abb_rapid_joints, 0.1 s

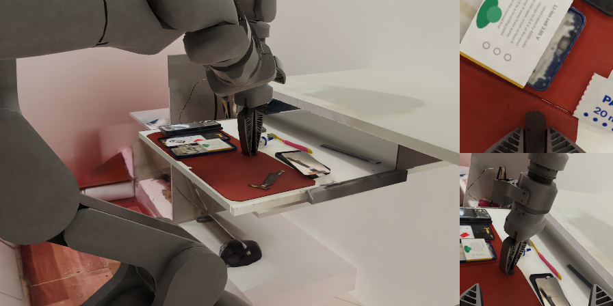R joints -154 -45 52 -144 33 -9 35, 383 -210 224, 67 62 -40, 74 -59 32, 93. L joints -13 -8 131 -51 99 -55 39, 541 -1 18, -1 0 -100, 95 32 -1, 17. Camera -140 -875 389, 55 77 -33, 82 -58 0
T_ROB_R: MoveAbsJ [-153.7,-44.8,52.2,-144.0,33.3,-8.6,34.8], vmax, fine, tool0;
T_ROB_R: g_MoveTo 93.2;
T_ROB_L: MoveAbsJ [-13.0,-7.8,131.5,-51.3,99.2,-55.2,39.2], vmax, fine, tool0;
T_ROB_L: g_MoveTo 16.6;

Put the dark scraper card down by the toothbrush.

T_ROB_R: g_MoveTo 94.9;
T_ROB_L: MoveAbsJ [-12.8,-8.2,131.9,-50.4,99.8,-54.8,40.1], vmax, fine, tool0;
T_ROB_L: g_MoveTo 13.5;
